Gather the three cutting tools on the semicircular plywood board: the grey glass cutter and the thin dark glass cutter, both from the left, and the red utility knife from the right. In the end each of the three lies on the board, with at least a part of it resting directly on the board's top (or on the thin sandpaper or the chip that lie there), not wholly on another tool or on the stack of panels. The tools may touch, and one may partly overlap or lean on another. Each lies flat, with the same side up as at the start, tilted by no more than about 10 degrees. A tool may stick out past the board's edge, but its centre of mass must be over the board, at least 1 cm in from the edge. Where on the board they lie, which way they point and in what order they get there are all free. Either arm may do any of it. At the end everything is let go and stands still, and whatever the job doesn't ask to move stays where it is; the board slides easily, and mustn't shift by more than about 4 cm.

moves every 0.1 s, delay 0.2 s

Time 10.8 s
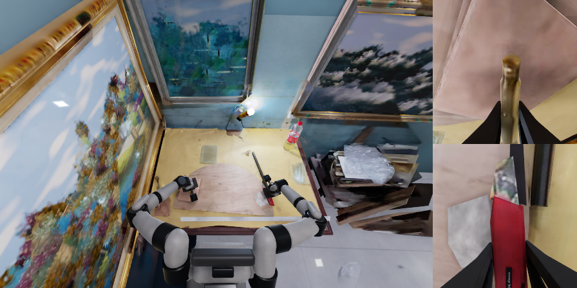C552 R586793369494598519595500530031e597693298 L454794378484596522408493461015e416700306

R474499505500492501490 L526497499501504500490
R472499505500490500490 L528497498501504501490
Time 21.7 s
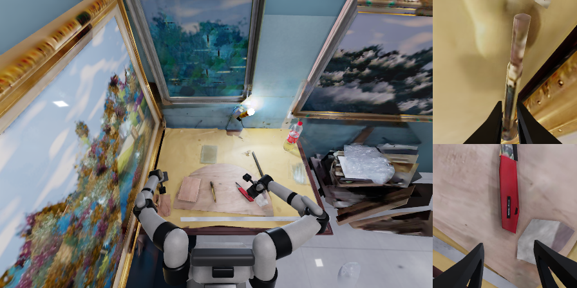C552 R557777365486598515577501564049e595683298 L403793396468589533408479467014e419700310

L518495490
L528495491500500501490
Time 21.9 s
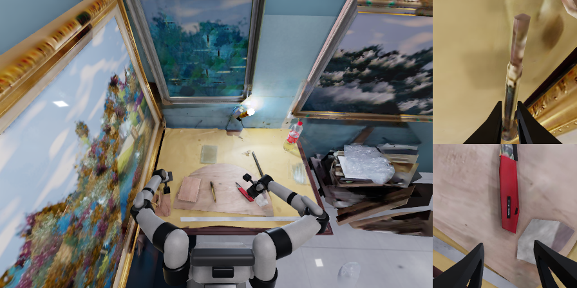C552 R557777365486598515577501564049e595683298 L406794394468589531408478467014e418699309

L519495496
L517495495
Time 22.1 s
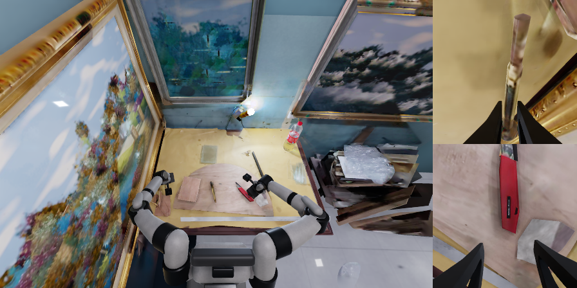C552 R557777365486598515577501564049e595683298 L414794392469590531408479469014e417698308

L519494492
L531496490500500500490
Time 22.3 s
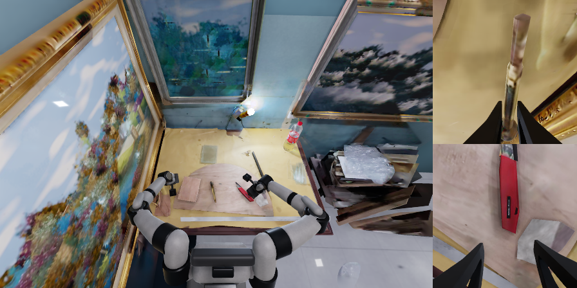C552 R557777365486598515577501564049e595683298 L417793390467589531408478468014e416697307

L520496495
L518496496
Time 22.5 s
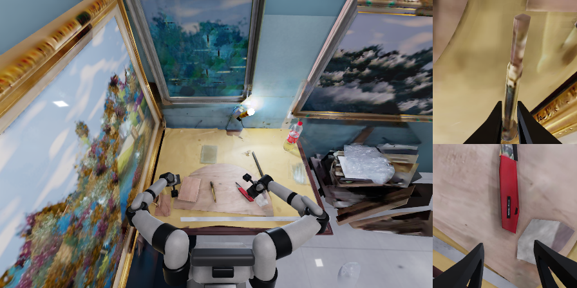C552 R557777365486598515577501564049e595683298 L423793388468590531408478468014e415697306

L524496494501500502490
L534497490
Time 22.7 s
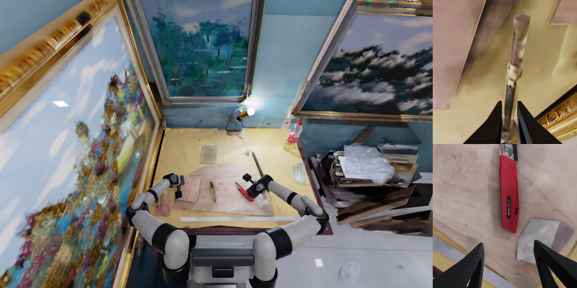C552 R557777365486598515577501564049e595683298 L427793388468590531408478468014e415696306

L520497494
L520496495500500500490
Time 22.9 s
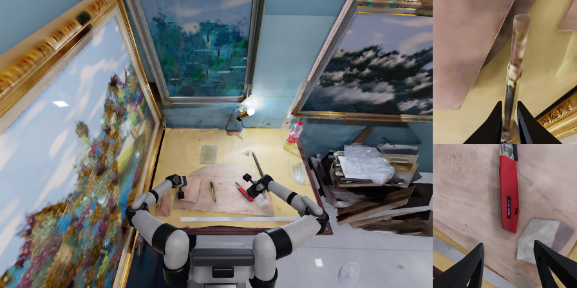C552 R557777365486598515577501564049e595683298 L433793385468589531407478470014e416696306

L525496493
L534497490
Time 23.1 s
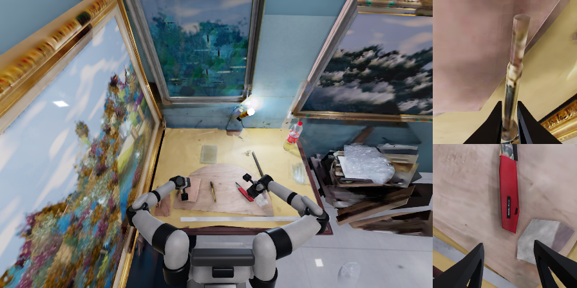C552 R557777365486598515577501564049e595683298 L439793384468589532407478470014e416697306

L524498494
L523498494499500500490
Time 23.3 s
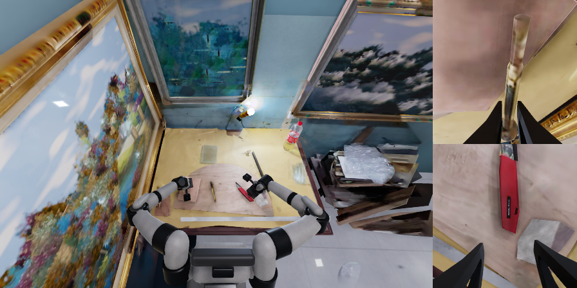C552 R557777365486598515577501564049e595683298 L444793382468590531407478470014e417697307

L526498492
L533499489499501501490
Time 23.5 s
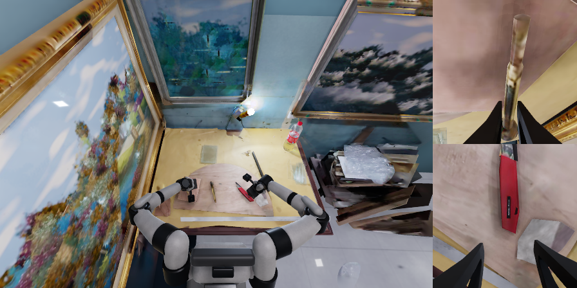C552 R557777365486598515577501564049e595683298 L449793381469590531407478471014e417698308

L527498493
L523498493
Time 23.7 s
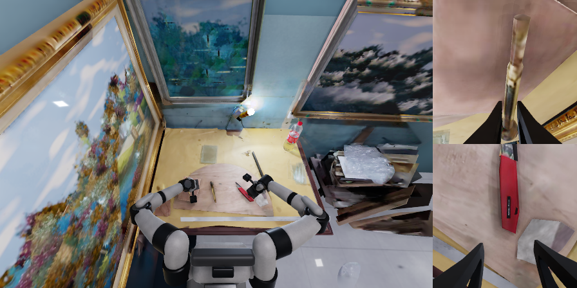C552 R557777365486598515577501564049e595683298 L457793379470590531406478473014e419699309

L526499492
L532500488499500500490
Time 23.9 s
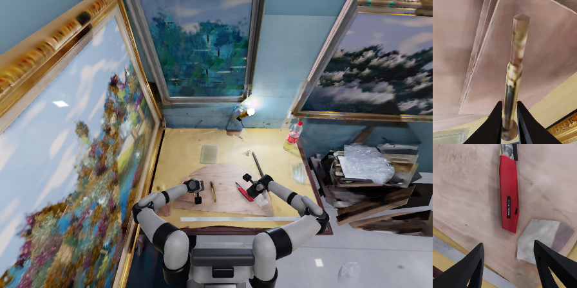C552 R557777365486598515577501564049e595683298 L461793378469590531407477472014e420699310

L528499491
L524505492
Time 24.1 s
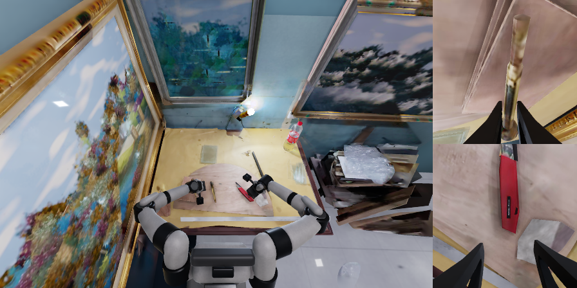C552 R557777365486598515577501564049e595683298 L466792377469590532406478473014e422700311

L522510491
L522512490499500501490
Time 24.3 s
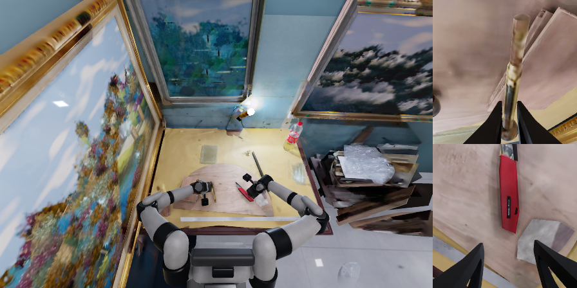C552 R557777365486598515577501564049e595683298 L473793375471590531406479473014e424702312

L519508492
L510508498
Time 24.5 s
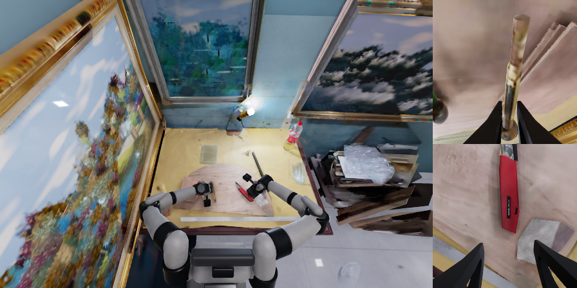C552 R557777365486598515577501564049e595683298 L478796373472591531406479475014e426705313

L502511499
L501513498
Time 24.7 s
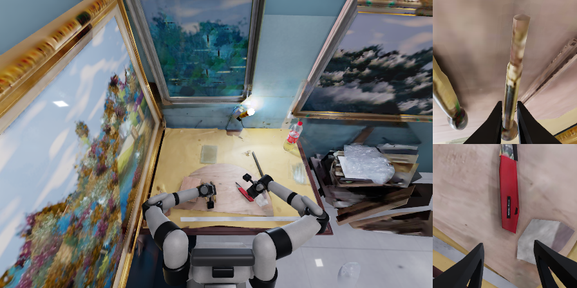C552 R557777365486598515577501564049e595683298 L480797373472591531406479475014e428706314

L502511497
L502507499
